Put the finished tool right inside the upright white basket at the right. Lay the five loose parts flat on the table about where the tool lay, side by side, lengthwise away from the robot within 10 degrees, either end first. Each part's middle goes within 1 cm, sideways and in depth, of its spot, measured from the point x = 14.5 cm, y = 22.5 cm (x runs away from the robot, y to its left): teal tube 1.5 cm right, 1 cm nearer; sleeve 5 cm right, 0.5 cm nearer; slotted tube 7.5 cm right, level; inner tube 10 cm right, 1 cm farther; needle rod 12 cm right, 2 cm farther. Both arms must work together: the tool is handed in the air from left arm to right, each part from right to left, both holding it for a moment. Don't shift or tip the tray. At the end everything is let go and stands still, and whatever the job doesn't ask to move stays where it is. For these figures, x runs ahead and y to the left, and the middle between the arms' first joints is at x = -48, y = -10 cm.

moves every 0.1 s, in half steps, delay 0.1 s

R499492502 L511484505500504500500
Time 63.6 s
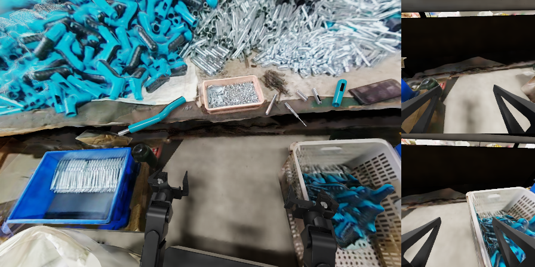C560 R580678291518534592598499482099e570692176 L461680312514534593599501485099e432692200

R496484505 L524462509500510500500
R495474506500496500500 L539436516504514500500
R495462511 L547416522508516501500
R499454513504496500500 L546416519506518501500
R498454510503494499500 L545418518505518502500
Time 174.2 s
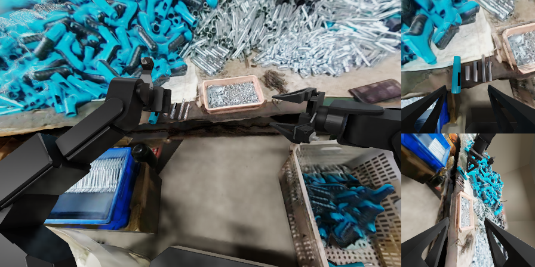C560 R538602322423536552499417556068e619607241 L458620347508587549599500484078e401585270

L500468500505500498500
L502472501
L504480502
L502494501
hold
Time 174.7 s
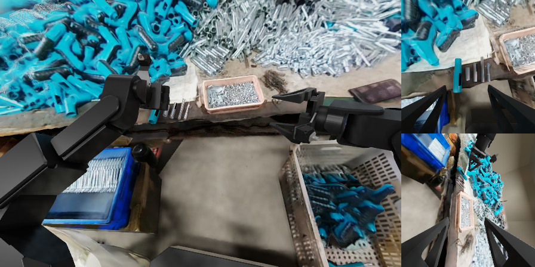C560 R538602322423536552499417556068e619607241 L458616347509586551599500484078e400584270

hold
hold
hold
hold
hold
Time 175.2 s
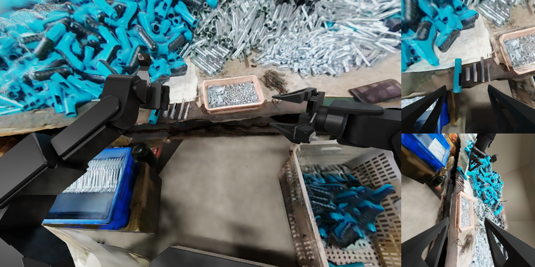C560 R538602322423536552499417556068e619607241 L458616347508586551599500484078e400584270

hold
hold
hold
hold
hold
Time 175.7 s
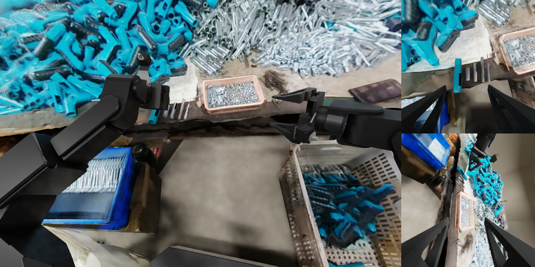C560 R538602322423536552499417556068e619607241 L458616347508586551599500484078e400584270

hold
hold
hold
hold
hold
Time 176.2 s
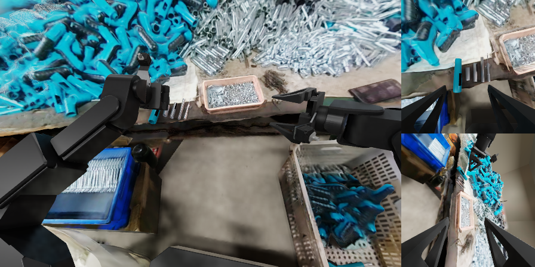C560 R538602322423536552499417556068e619607241 L458616347508586551599500484078e400584270

done
